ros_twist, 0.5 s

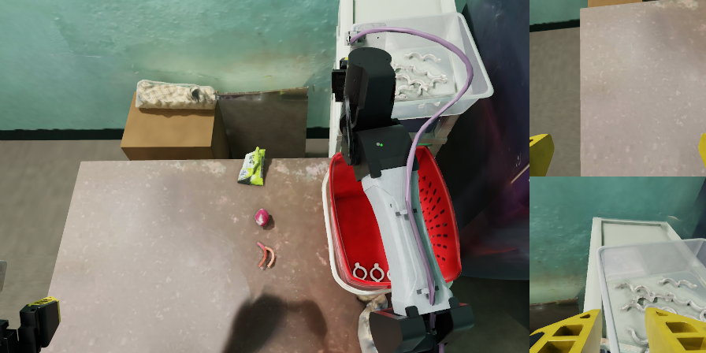R 653 -194 350, 93 -24 -27, -19 -96 22, 28. L 250 350 284, 66 -5 -75, -7 -100 1, 94. Camera 153 -1 864, 46 -2 -89, -1 -100 1

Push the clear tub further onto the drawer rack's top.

right_twist: {linear: {x: 0.002, y: 0.001, z: -0.001}, angular: {x: 0.00, y: 0.01, z: 0.00}}
right_gripper: {position: 0.029}
left_twist: {linear: {x: 0.000, y: 0.000, z: 0.000}, angular: {x: 0.00, y: 0.00, z: 0.00}}
left_gripper: {position: 0.094}
